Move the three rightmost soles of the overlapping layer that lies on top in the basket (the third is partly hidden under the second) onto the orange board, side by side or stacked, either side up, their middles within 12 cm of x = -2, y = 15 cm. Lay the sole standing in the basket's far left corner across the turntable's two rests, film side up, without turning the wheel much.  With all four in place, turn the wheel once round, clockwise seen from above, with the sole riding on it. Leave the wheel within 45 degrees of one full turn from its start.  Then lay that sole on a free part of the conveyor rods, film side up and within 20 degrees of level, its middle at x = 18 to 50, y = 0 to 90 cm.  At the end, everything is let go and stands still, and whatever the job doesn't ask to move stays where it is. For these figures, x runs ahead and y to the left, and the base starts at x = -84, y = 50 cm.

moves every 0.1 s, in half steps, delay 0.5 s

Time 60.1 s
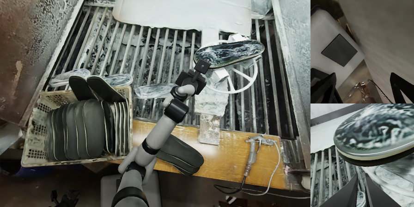C569 R536654344530538587588525459011e474667246 L379783219537581546539442571074e347657191

R550464487535520566511
R551464491535522564516
R556464488533524564511
R558466488533522566516
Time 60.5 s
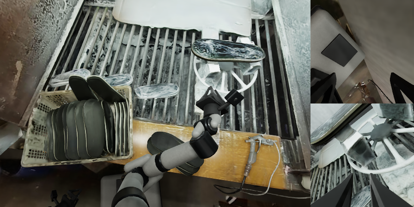C569 R551653322521530593573558465025e475666245 L379783219537581546540442571074e347657191

R562456485534524562511
R537462494520514534506
R514474502507504509500
hold
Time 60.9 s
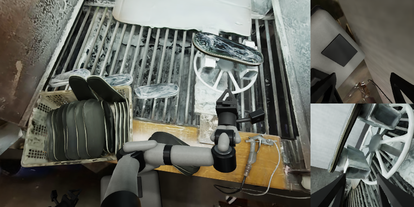C569 R563649316526518595531592474045e475645259 L379783219537581546540442571074e347657191

R498510498
R498510498
R498510496
R498508498
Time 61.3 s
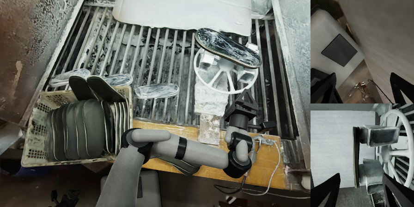C569 R573642314534509594497600491058e481622265 L379783219537581546540442571074e347657191

R498504498
hold
hold
hold
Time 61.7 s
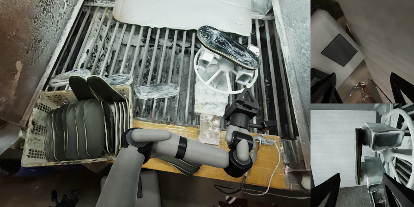C569 R573643314534510594496600491058e481622265 L379783219537581546540442571074e347657191

hold
hold
hold
R500504502492488479493
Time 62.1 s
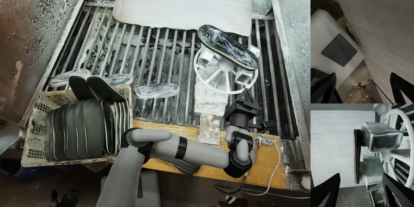C569 R573643314534511593496599490058e482626264 L379783219537581546540442571074e347657191

R500510502485478456493
R502518498482476448489
R507526491480478447493
R505520492482476448489
R505514494482476448493
R507514495482476448489
R504510496484476446493
R502510496482474446489
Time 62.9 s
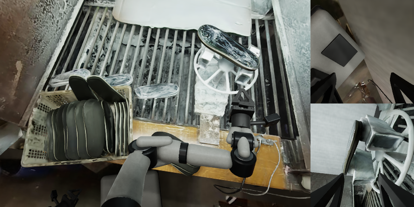C569 R572646315523513596526595480045e486641260 L379783219537581546540442571074e347657191

R500512496482474446493
R500508498482474446490
R498510500482472446494
R498510502482472448492
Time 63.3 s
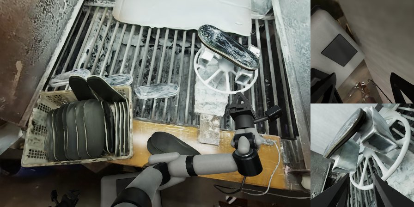C569 R573650315512521597566572477028e497662244 L379783219537581546540442571074e347657191

R498512502480472447495
R491516513481476452490e551490441
R484522522483478456494
R485520545490488477500
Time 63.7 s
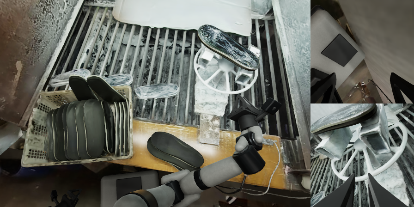C569 R574652315505530595588543482016e508669230 L379783219537581546540442571074e347657191

R494514560497496494500
R501502587
R507494601
R524486575502490498500
